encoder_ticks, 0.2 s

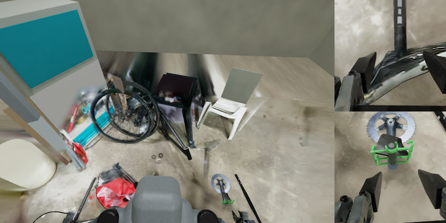R joints -145 32 49 85 64 23 -15, 138 -594 178, 69 0 -73, 1 -100 1, 50. L joints 133 -44 -58 -85 -28 14 10, 64 684 125, 31 29 -90, -12 -93 -35, 61. Camera -83 -20 1555, 68 0 -73, 2 -100 3
395,2408,2608,3016,2779,2311,1873,50,3564,1543,1389,1078,1729,2209,2159,61

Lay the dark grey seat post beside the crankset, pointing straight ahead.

395,2408,2608,3016,2779,2311,1873,51,3489,1553,1447,1135,1737,2204,2155,60
